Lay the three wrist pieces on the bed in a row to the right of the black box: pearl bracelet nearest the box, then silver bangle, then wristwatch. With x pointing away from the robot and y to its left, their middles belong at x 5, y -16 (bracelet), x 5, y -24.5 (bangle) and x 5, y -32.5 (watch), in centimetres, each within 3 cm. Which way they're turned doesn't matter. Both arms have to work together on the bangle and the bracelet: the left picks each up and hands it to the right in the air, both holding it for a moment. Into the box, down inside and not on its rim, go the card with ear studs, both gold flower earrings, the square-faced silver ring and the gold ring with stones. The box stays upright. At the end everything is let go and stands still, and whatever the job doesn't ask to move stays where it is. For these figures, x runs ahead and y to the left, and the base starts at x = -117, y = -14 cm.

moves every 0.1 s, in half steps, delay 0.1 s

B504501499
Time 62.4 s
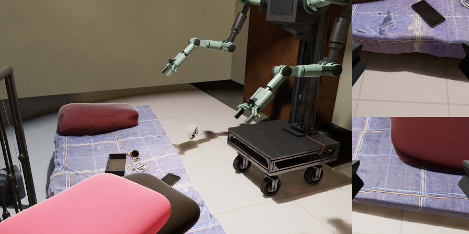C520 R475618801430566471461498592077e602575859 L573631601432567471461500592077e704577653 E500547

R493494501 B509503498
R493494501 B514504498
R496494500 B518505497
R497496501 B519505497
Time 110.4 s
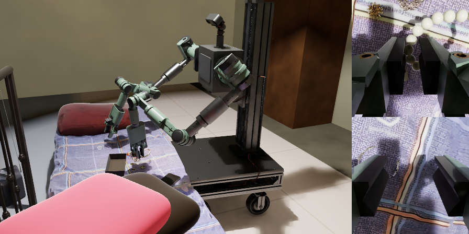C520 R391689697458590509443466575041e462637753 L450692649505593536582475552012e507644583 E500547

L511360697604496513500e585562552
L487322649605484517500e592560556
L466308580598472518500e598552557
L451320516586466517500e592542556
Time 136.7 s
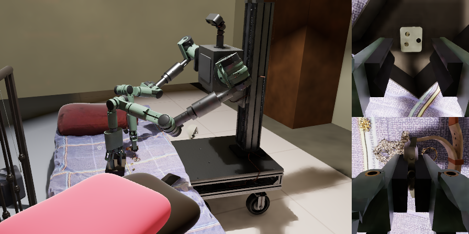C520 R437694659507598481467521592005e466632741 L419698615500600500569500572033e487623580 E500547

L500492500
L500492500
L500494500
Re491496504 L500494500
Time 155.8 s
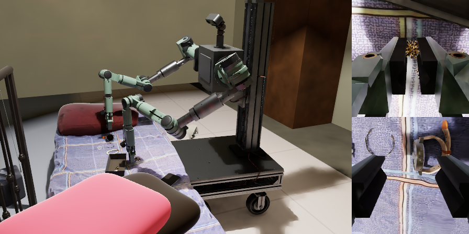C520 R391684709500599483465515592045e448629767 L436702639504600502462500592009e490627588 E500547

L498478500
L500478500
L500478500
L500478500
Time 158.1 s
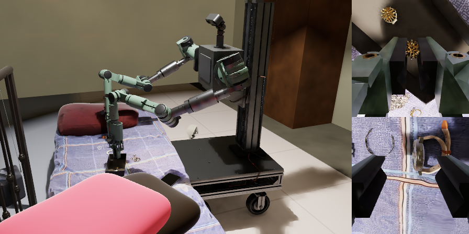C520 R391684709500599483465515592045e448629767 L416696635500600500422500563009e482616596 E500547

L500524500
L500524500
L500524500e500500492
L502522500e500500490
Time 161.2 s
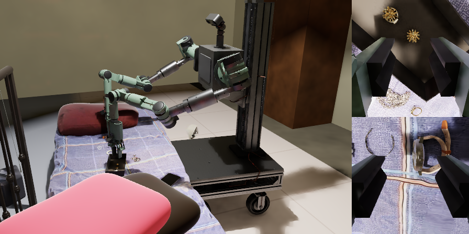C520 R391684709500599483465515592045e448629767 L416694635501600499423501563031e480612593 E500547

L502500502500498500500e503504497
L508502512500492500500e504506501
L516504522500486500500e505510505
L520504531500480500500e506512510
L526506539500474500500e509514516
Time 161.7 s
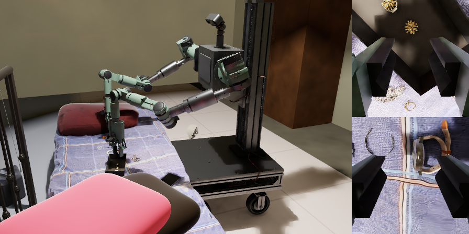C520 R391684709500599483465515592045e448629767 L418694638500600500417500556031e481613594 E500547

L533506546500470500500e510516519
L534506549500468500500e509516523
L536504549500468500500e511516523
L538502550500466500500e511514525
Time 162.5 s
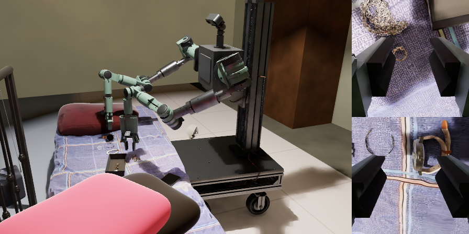C520 R391684709500599483465515592045e448629767 L432695658500600500400500509031e485619602 E500547

L519500525500484500500e506506512
L511502513500492500500e505504507
L505502505e502504500
hold
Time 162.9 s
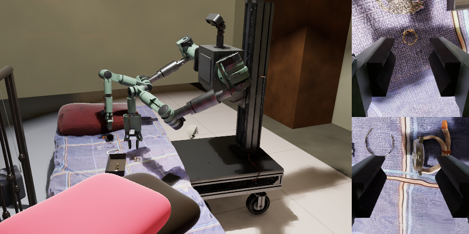C520 R391684709500599483465515592045e448629767 L436695662500600500400500499031e486620605 E500547

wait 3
L500516500505496497500e503506497
L500546500513488489500e508514492
L502550500513486487500e508514494
L500524498505492495500e505508497
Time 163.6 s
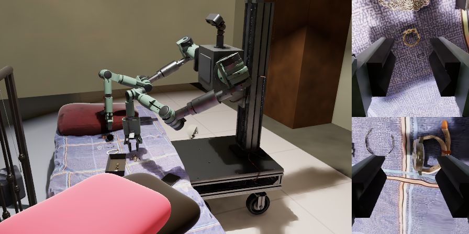C520 R391684709500599483465515592045e448629767 L436702662506600506400506492031e487621604 E500547

L500504500
hold
hold
hold
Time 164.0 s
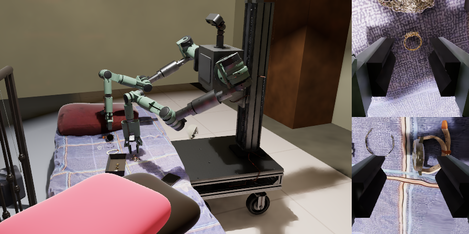C520 R391684709500599483465515592045e448629767 L436703663506600507401507492031e488622604 E500547

L500514500500500500496
L500526500
L500520498
L500508500
L500506502e492490492
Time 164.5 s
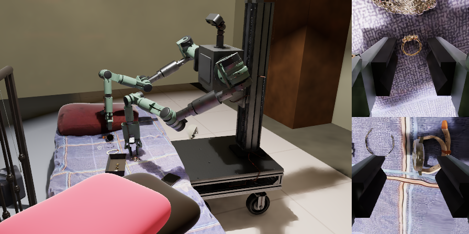C520 R391684709500599483465515592045e448629767 L436706663506600508401507492027e488623604 E500547

L502508500e490488490
L500508498
L500504500500500500495
L500502500500500500495
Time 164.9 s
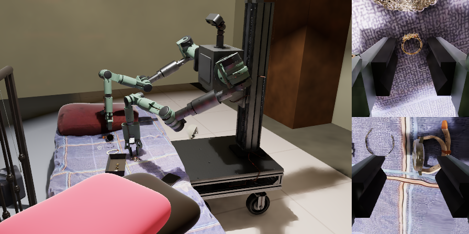C520 R391684709500599483465515592045e448629767 L436707663506600508400506493027e487621603 E500547

L500502500500500500495
L505508497500500498495
L500500500500500500495
L500502500500500500495
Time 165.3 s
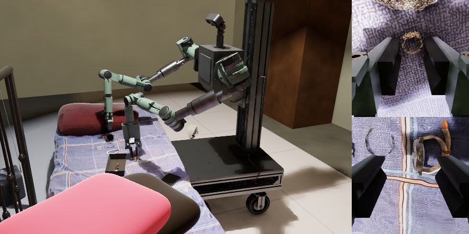C520 R391684709500599483465515592045e448629767 L437706664506599508400507493018e487621603 E500547

L498496500500500500495
L503496495498500500495
L502484498500500500495
L500480500500500500495
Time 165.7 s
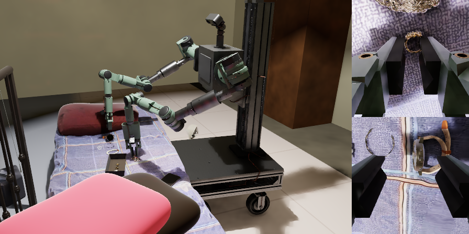C520 R391684709500599483465515592045e448629767 L437705663506600508401507492010e486621603 E500547

L500480498500500500495
L500478500500500500495e487482485
L498478500e485480486
L498478498
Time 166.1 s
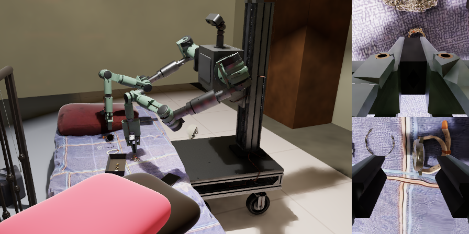C520 R391684709500599483465515592045e448629767 L436700663506600508401507492000e485619601 E500547

L498478498
L500478500500500500509
L500478500
L500478500
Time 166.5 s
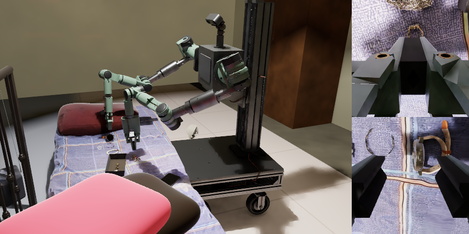C520 R391684709500599483465515592045e448629767 L436696663506600507401507492000e483616600 E500547

L500488500
hold
hold
hold
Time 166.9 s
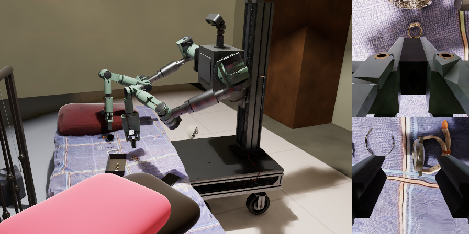C520 R391684709500599483465515592045e448629767 L436694663506600507401506492000e483616600 E500547

L498508500500500500527
L498516500500500500527
L500516500500500500520
L500514498
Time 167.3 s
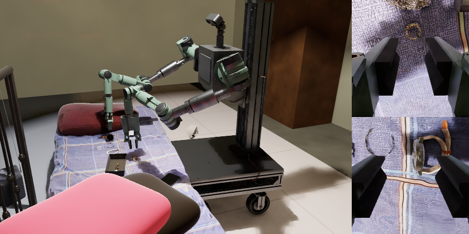C520 R391684709500599483465515592045e448629767 L436696663506600508401507492027e483616600 E500547

L500514498
L500512500
L500510500
L498510500
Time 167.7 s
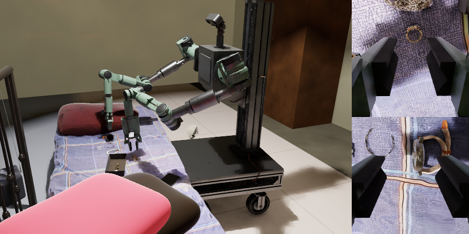C520 R391684709500599483465515592045e448629767 L436698662506600508401507492027e484617600 E500547

L498510500
L500510500
L500510498500498500500e495496493
L500508498e495494493
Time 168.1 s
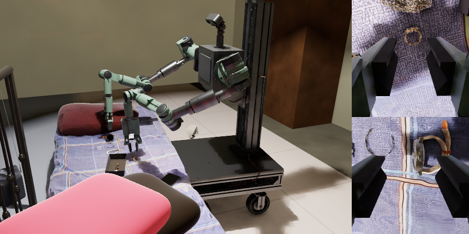C520 R391684709500599483465515592045e448629767 L436701663506599508401507491027e484617600 E500547

L500506500
L498506500
L500508500
L500508500
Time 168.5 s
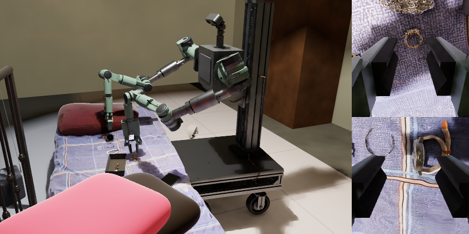C520 R391684709500599483465515592045e448629767 L436701662506600508401507491027e484617600 E500547

L498508500
L500508500
L500508500
L500506500
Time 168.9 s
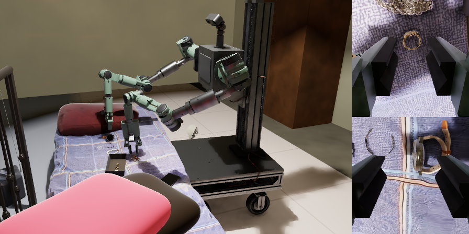C520 R391684709500599483465515592045e448629767 L436703662506599508401507491027e484617600 E500547

hold
Le494492492
Le494492492
hold
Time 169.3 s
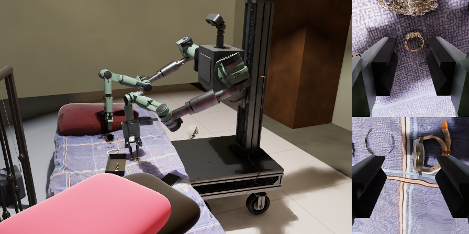C520 R391684709500599483465515592045e448629767 L436704662506600508401507491027e484617600 E500547

hold
hold
L500512500
L498524502
L498518502
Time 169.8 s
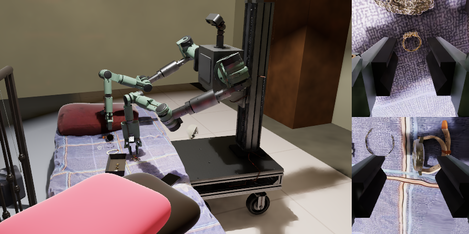C520 R391684709500599483465515592045e448629767 L436705662506600508401507491027e483617600 E500547

L500510500
L500508500
L500508500
L500508500
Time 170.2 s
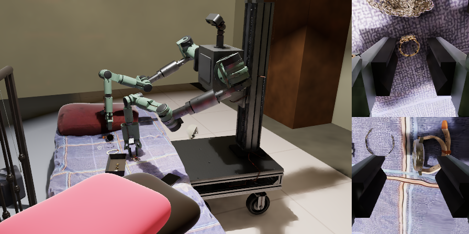C520 R391684709500599483465515592045e448629767 L435707662506600508401507492028e484617600 E500547

L502506500500498500495
L502504500500498500495
L505508497500500500495
L507512497498500500495
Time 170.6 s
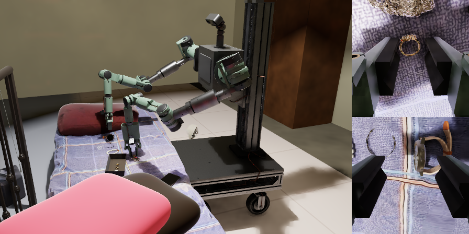C520 R391684709500599483465515592045e447629767 L435707662506600508401506491023e484617600 E500547

L502502500500500500495e496494499
L503506495500500498495
L498496498500498500495
L509498498498500498495
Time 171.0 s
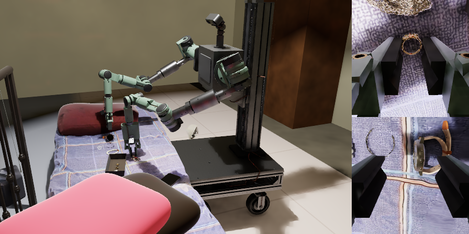C520 R391684709500599483465515592045e448629767 L435706662505600508401506491017e484617600 E500547

L502484500500500500495
L500478498500500500495
L500478498500500500495
L500478500500500500495
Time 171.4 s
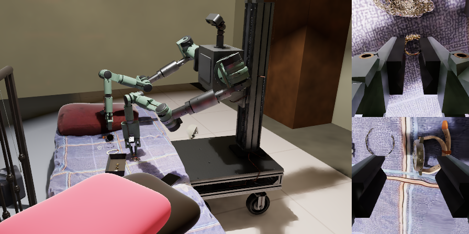C520 R391684709500599483465515592045e448629767 L436704662506600508401506490012e483616599 E500547

L500478500500500500495
L500478500500500500509
L500478500
L500480500
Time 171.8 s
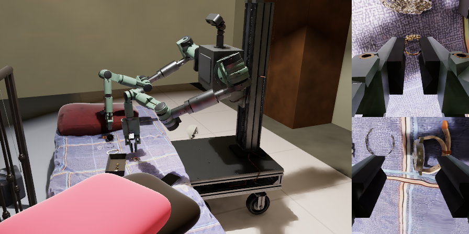C520 R391684709500599483465515592045e448629767 L436699662506600508401506490012e482614598 E500547

L498480500
L498478500e491482496
L500488500
hold
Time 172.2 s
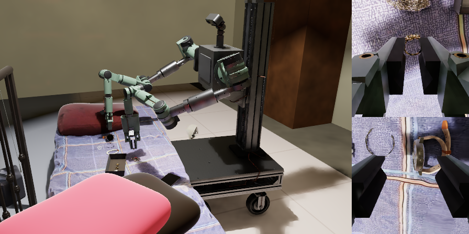C520 R391684709500599483465515592045e448629767 L436694662506600508401506490012e481612597 E500547

hold
hold
L483498492e499498504
L442496466497500505500e498496510
L412498437493498511500e499498514
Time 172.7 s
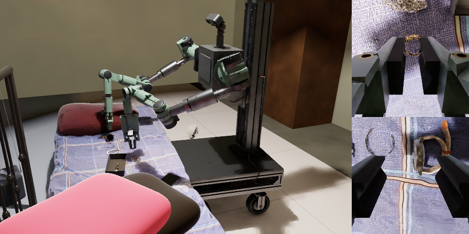C520 R391684709500599483465515592045e448629767 L430694659504600507401505491012e480611598 E500547

L410502418490500510500e500498516
L432508419489500504500e498496518
L463508446494498501500e499496512
L488504479e499500504
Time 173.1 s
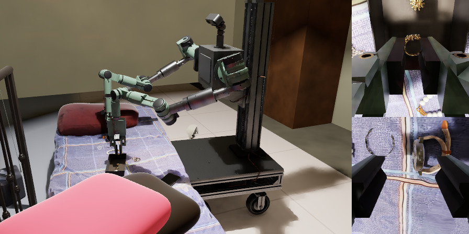C520 R391684709500599483465515592045e448629767 L416695644500600500400500490012e480611600 E500547

hold
hold
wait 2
L500508500
L500518500
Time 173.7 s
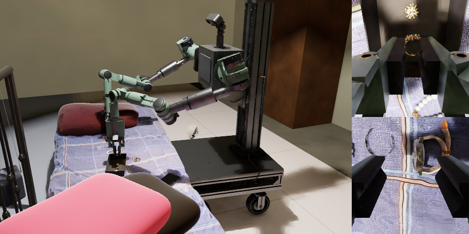C520 R391684709500599483465515592045e448629767 L415695643500600500401500490012e480611600 E500547

L500522502
L500522500
L502522500
L500522500
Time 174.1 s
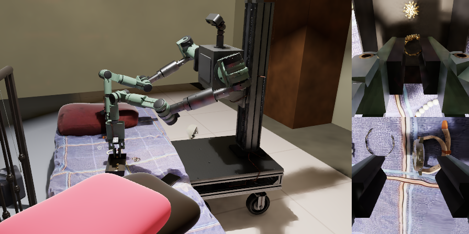C520 R391684709500599483465515592045e448629767 L415699643500600501401500490012e481612602 E500547

L500522500e497494503
L502522500e498494502
L500520500
L500520500
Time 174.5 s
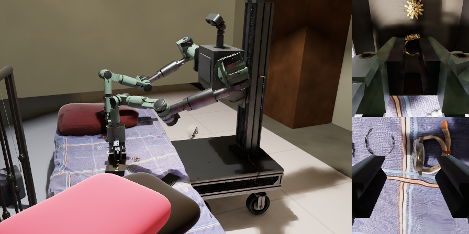C520 R391684709500599483465515592045e448629767 L415704642500600500401500490012e481612602 E500547

L500512500500500500514
L500502500500500500510
L500500500500500500506
hold
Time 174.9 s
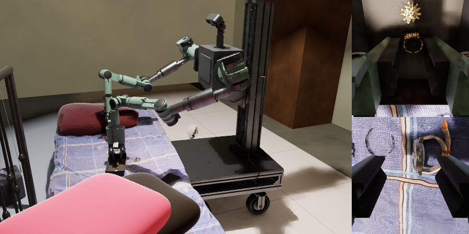C520 R391684709500599483465515592045e448629767 L415706643500600500401500490021e481612603 E500547

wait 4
L500490500
L500478500
L500476500
L498476498
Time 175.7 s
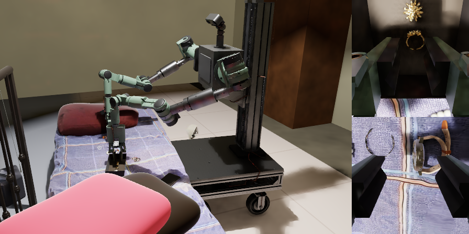C520 R391684709500599483465515592045e448629767 L415703643500600500400500490021e481611602 E500547

L500476500e489482487
L500476500e489480487
L498478498500502500511
L498480500500500500511
